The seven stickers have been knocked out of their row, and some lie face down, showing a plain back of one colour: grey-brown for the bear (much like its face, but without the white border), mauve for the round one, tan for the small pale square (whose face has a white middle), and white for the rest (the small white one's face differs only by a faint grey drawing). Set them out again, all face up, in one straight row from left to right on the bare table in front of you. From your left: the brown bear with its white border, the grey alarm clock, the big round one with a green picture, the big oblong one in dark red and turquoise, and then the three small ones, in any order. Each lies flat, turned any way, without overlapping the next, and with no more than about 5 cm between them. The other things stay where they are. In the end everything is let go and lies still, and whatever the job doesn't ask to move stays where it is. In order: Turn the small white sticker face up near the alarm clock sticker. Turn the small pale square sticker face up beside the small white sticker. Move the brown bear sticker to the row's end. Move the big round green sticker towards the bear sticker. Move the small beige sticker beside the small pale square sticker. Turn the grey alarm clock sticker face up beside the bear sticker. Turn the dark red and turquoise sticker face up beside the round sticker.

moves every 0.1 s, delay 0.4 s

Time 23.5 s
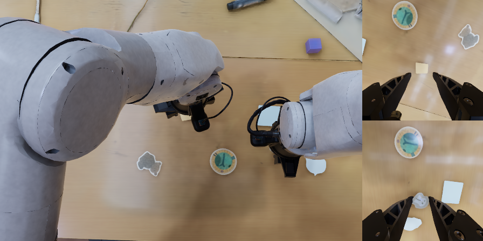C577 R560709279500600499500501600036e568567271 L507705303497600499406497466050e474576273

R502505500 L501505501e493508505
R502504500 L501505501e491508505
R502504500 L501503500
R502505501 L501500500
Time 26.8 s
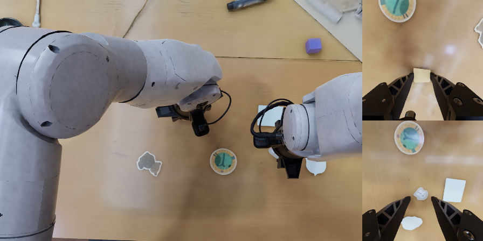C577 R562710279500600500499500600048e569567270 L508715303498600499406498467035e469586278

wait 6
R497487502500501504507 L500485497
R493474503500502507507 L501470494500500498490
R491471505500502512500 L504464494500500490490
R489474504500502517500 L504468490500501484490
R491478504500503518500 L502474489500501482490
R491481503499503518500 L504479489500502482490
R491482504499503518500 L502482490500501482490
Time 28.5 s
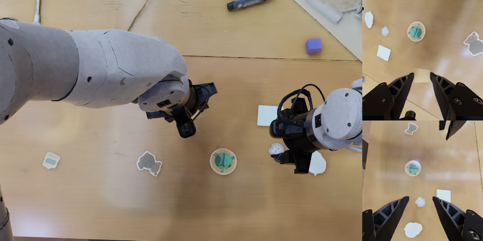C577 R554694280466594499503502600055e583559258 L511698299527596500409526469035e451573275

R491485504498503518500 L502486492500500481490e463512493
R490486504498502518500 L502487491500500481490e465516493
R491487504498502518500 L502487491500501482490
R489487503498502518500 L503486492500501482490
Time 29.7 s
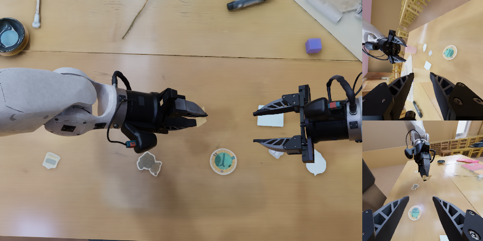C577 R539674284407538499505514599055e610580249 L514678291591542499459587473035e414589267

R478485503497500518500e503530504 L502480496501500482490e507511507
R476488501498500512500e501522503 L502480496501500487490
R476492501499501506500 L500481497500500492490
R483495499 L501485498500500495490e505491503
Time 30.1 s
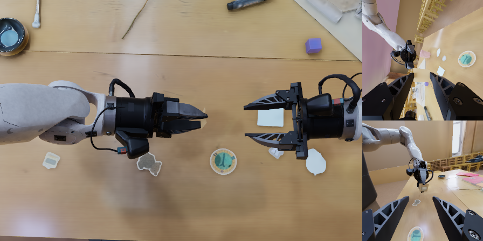C577 R532667286401511500502519598055e615592248 L515670289599516500485595474035e410597266

R486498498 L501493499e510489507
R485500499
R485500498
R488501498e499504502
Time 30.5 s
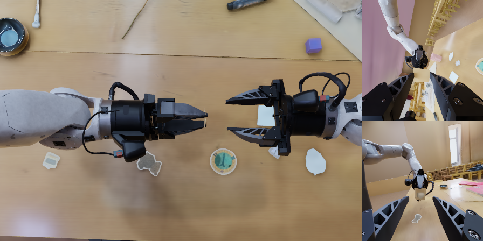C577 R523663287400500500500520598055e614597251 L515663288600502500498597474035e412598268

R491501498e500505500 Le509492505
R493500499 Le512491507
R494500499
R494500498
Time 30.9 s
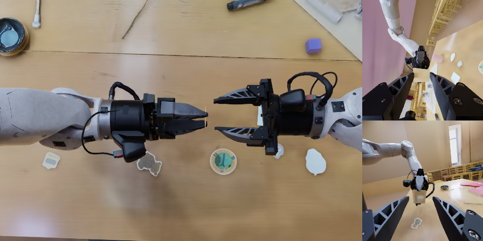C577 R518663287400500500500520598055e612597253 L516663287600502499498597474035e414596269

R494501498
R494501498 Le511493506
R495500498 Le512492506
R497500499
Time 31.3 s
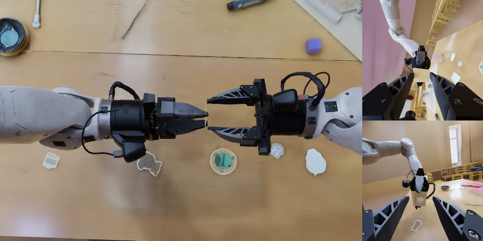C577 R516663287400500501501520598055e612598254 L516663288600502499498597474035e417594271

R498500499
hold
hold
hold
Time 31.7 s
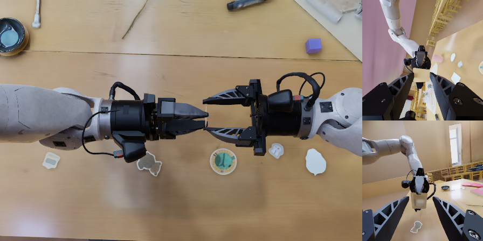C577 R514663287400500501500520598055e611598254 L516663287600502499498597474035e418593272

hold
R500501499500499500467
R500501499500500500467
R500500501500500500480
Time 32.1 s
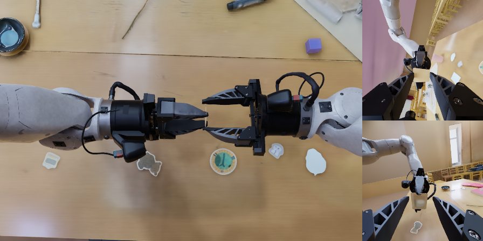C577 R514663287400500501500520598055e611598255 L516663288600502499498597474035e419593272

R500500500500500500492
R500500500500500500492
R500500500500500500492
hold
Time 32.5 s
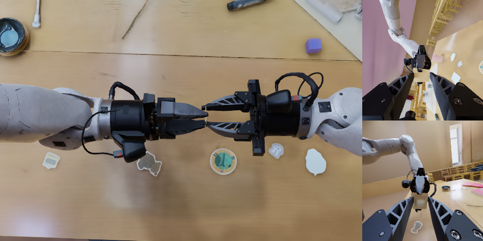C577 R514663287400500500500520598031e611598255 L516663288600502499498597474035e419593272

hold
hold
hold
L500500500500500500525
L500500500500500500525
L500500500500500500518
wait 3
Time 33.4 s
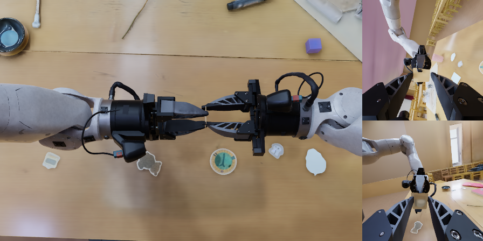C577 R514663287400500500500520598031e611598255 L516663288600502499498597474049e419593272

hold
R510506499500500497490 L487504497499500503500
R521511498501500495490 L475509495498500505500
R522514499502500489490 L475512494494499510500
R518515499502500485490 L482512493491499514500
R513510499503500484490 L488509494491499516500
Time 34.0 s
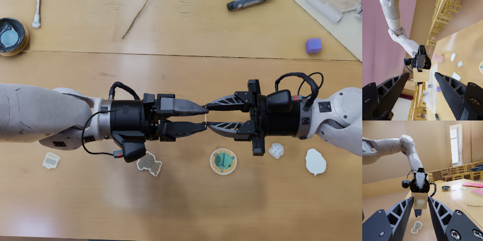C577 R515664286400501499500520598031e612597254 L514663287600503499497596474059e418591271

R512510499503500484490 L490510494491498516500
R510509499503500484490e505483487 L491509493491498516500
R510510499503500484490e503484488 L491510492491497516500
R509508499503500484490 L492509494491497516500
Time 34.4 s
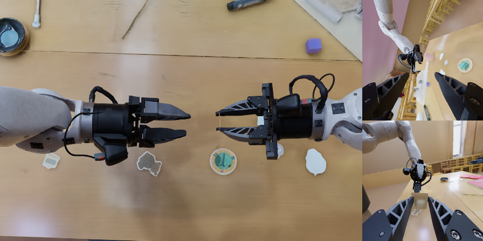C577 R522670285402520499503518598031e614593250 L505669285598522499479591464059e417583268

R509509499502499484490 L492509493491497516500
R508509499502498484490 L493509494492496516500
R509510499503498483490 L493510493492495516500
R509510498503498483490 L493510493492495516500
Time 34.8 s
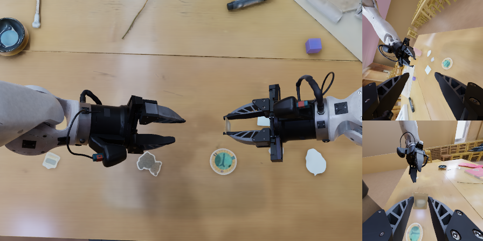C577 R526675285409540500506514599031e614586246 L502673284591542500463580453059e422573266

R508510497502499484490 L492510493492495516500
R508511497502499484490 L493510493493494516500
R508511497502498483490 L493510494493494516500
R508511498502497483490 L494511493493494516500
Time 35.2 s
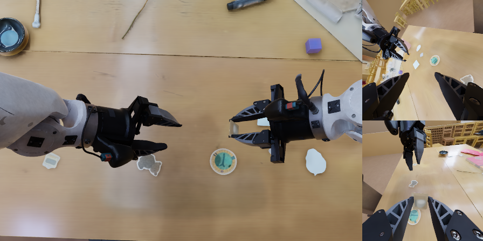C577 R530680284423564500507509599031e611577246 L499677282577564499448561440059e435561263

R507510498502497484490 L494511494494493516500
R507511498502498484490 L494511493495493516500e525491492
R507512498502498484490 L493511494495493516500e523494493
R507513497501497484490 L494511494496492516500
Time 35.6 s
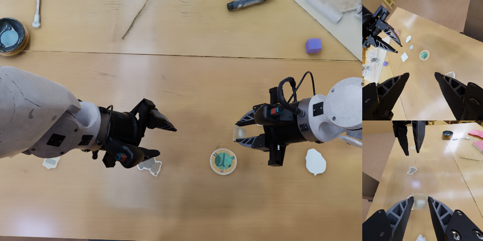C577 R533684283438579500507506600031e605571249 L496681280562579499443543430059e447555261

R508514496500497484490 L494512494496492516500
R508515497501498484490 L494513493496492516500
R508516497501498483490 L494514495497492516500
R508518495500497483490 L494516495498492516500e513508506
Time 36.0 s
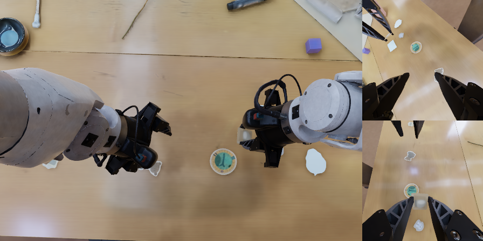C577 R537689283459591500505502600031e597566254 L493686278541591499444524421059e459552258

R509520496500497484490 L494518494498492516500e508512511
R509525496500498488490 L495522492498493512500
R508527497500498493490 L495524493499496509500
R508525496499499495490 L494523494500497507500e497521520
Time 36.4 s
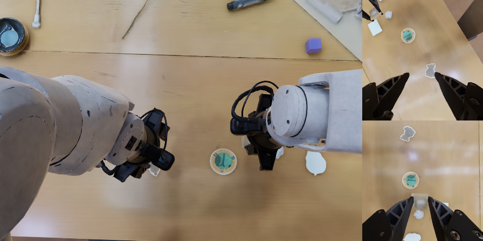C577 R541696281482598500503500600031e586565261 L490692276518598498451508413059e469552257

R507518498500500496490 L497516497500497504500e487517519
R504514498 L500513497
R503511499 L500512499
R503510499 L498512499
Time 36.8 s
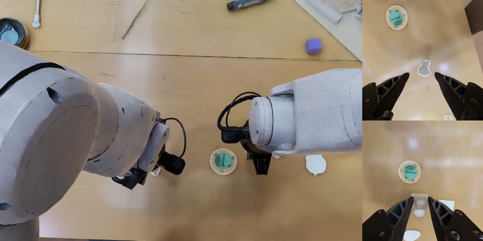C577 R544705280497600500500500600031e577570269 L486701273501600498458499409059e473559262

R502508500 L499509499e488511511
R502507500 L499507499e485510510
R502506500 L501506499
R502505500 L500506500
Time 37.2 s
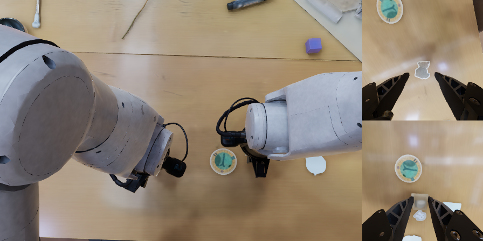C577 R546711280500600500500500600031e576574273 L486707272499600498460497408059e470565268

R501504500 L499505501
R501505501 L499503500
R501505501 Le492503504
R501503500 Le491503503
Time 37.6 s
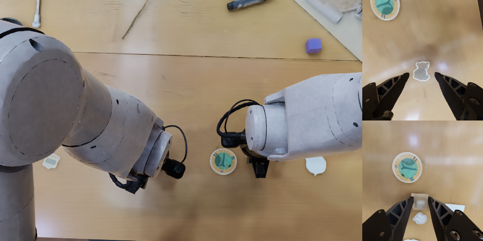C577 R546713279500600500500500600031e576576274 L486709272499600497460497408059e468568270

hold
hold
hold
hold
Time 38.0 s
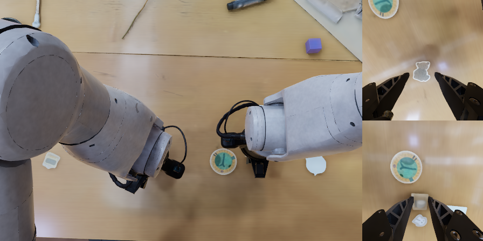C577 R546715279500600500500500600031e575578274 L485710272499600498460497408059e467569271

hold
hold
hold
hold
R500501500500500500514 L500507502
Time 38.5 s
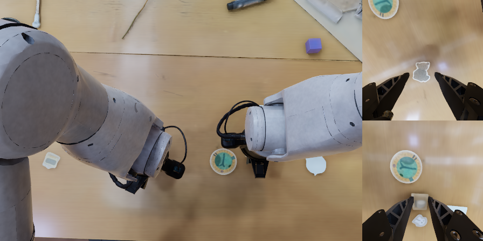C577 R546715279500600500500500600031e575578274 L486710272499600498460497408059e466569272

R500500500500500500514 L500512503
R500500501500500500511 L499510502
R500496501 L499507501
R500492501 L499506501
R500491500 L500506500e495507504
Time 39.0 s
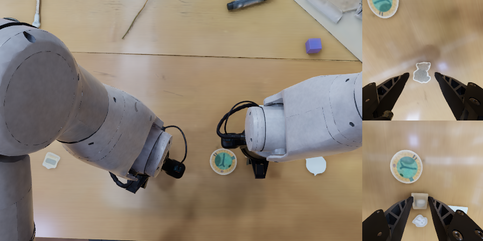C577 R546715279500600500500500600038e575578274 L486712272499600498460497408059e466570272

R500493500 L500504500e494505504
R501494500
R500494500
R500494500 L500501500
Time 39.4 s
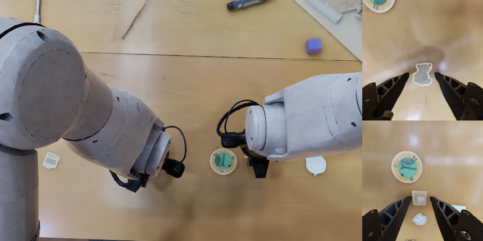C577 R546713280500600500500500600044e575576274 L485715273499600498460497408059e466574274

R500494500
R500496500 L500501500
R500498500
hold
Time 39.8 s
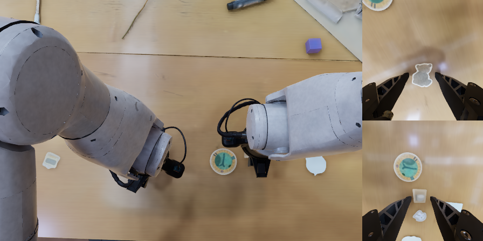C577 R546711279500600500500500600044e576574273 L485715272499600498460497408059e465575275

hold
hold
hold
L500501500500500500475
